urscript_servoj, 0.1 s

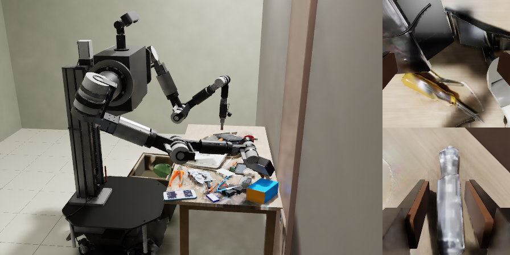R joints 153 -103 -100 -18 27 54 -43, 714 -33 21, 37 44 -82, 77 -64 0, 27. L joints -114 -87 104 -107 -13 131 -20, 477 464 112, -4 -2 -100, 0 -100 2, 74. Camera 529 -1771 913, -10 93 -34, 99 11 0
servoj([2.6695, -1.8051, -1.7527, -0.3167, 0.4678, 0.9423, -0.7509]) # right
rq_move(164) # right
servoj([-1.9881, -1.5256, 1.8216, -1.8598, -0.2204, 2.2812, -0.3489]) # left
rq_move(0) # left

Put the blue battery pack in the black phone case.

servoj([2.6679, -1.8041, -1.7537, -0.3381, 0.4626, 0.9606, -0.7402]) # right
rq_move(161) # right
